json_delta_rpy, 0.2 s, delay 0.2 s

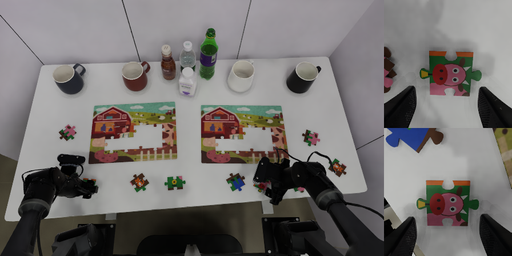R 151 -266 28, 6 15 -99, 91 -41 0, 60. L 148 342 29, 7 0 -100, -12 -99 -1, 60. Camera 11 -3 848, 39 -2 -92, -3 -100 1

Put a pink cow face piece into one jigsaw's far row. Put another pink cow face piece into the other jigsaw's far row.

{"right": {"position": {"x": 0.7, "y": 0.2, "z": 1.2}, "rotation": {"roll": 0.0, "pitch": -0.5, "yaw": 0.0}}, "left": {"position": {"x": 0.6, "y": 0.0, "z": 1.2}, "rotation": {"roll": 0.0, "pitch": -0.4, "yaw": 0.1}}}
